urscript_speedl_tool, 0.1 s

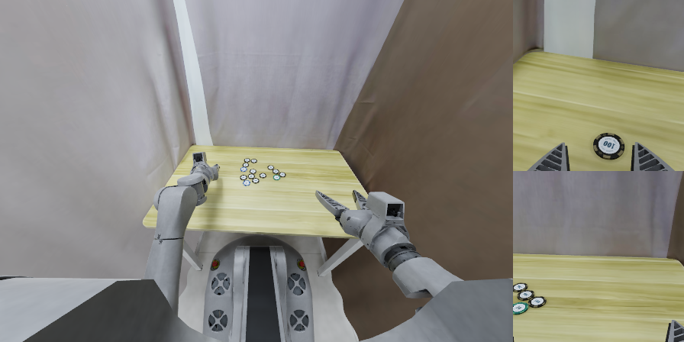R 281 399 324, -1 36 93, 100 0 1, 119. L -227 500 572, -13 49 86, 98 -5 18, 52. Base. Camera 571, 1 68 74, 100 -1 0

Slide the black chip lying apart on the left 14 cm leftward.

speedl(in_tool([0.000, 0.000, 0.000, 0.00, 0.00, 0.00]), a=5) # right
rq_move(2) # right
speedl(in_tool([-0.014, 0.014, 0.062, 0.06, -0.03, 0.06]), a=5) # left
rq_move(145) # left
set_base([0.000, 0.000, 0.00])
